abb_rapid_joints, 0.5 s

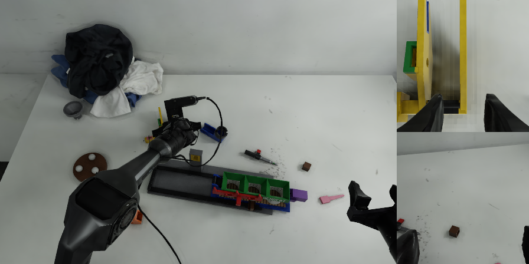R joints -9 32 -29 5 26 -5, 235 -324 261, 90 -11 -42, -12 -99 1, 71. L joints -30 130 -102 39 40 -68, 534 95 62, 63 14 -76, 21 -98 0, 29. Camera 18 25 774, 57 0 -82, 0 -100 0
T_ROB_R: MoveAbsJ [-9.1,31.7,-29.2,5.1,26.1,-5.1], vmax, fine, tool0;
T_ROB_R: g_MoveTo 70.8;
T_ROB_L: MoveAbsJ [-29.5,130.4,-102.5,39.1,40.2,-67.7], vmax, fine, tool0;
T_ROB_L: g_MoveTo 28.9;

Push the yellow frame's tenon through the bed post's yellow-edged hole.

T_ROB_R: MoveAbsJ [-9.1,31.7,-29.2,4.9,26.1,-4.9], vmax, fine, tool0;
T_ROB_R: g_MoveTo 72.0;
T_ROB_L: MoveAbsJ [-28.5,134.1,-106.5,38.8,40.0,-66.9], vmax, fine, tool0;
T_ROB_L: g_MoveTo 29.6;
